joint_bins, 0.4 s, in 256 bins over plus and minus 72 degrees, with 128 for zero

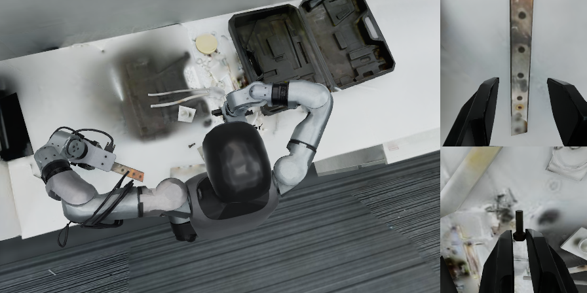R joints -103 -55 94 -17 -8 -23 68, 211 -76 94, -4 -2 -100, -6 100 -2, 10. L joints -96 103 -116 23 -9 -57 -59, 163 325 82, -13 -18 -98, -84 54 1, 42. Camera 0 133 1023, 14 -17 -97, -20 -97 14

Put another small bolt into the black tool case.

130 108 130 140 128 114 124 0 128 128 128 128 128 128 128 132
